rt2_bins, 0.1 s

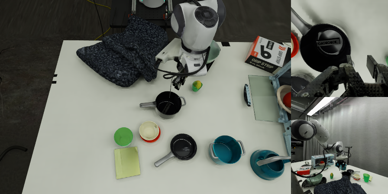R 731 94 142, 7 -6 -100, -78 61 -9, 30. Camera 1143 -62 840, -45 1 -89, 0 100 1

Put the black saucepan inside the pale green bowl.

0 129 127 127 128 128 128 167
